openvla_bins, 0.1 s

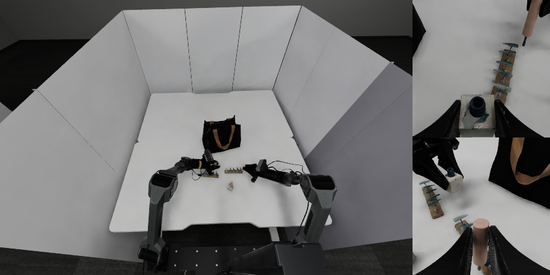R 232 177 961, -81 -17 57, 52 -66 54, 13. L 66 169 1010, 82 13 56, 30 74 -60, 27. Camera 963, -2 -63 -78

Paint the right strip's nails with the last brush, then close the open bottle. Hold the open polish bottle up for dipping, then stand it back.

128 127 129 128 128 128 0 128 128 128 128 128 128 0
